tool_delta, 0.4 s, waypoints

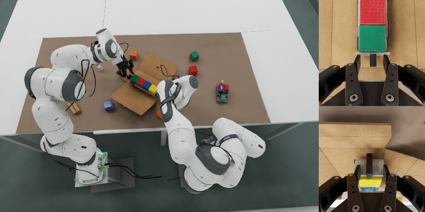R 4 1059 603, -49 82 29, -51 0 -86, 47. L -191 1057 733, 36 91 -22, -53 0 -85, 47. Camera 1111, 1 90 43, 100 -1 0

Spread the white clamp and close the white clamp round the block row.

R504492499502499503504 L489500502500500499503
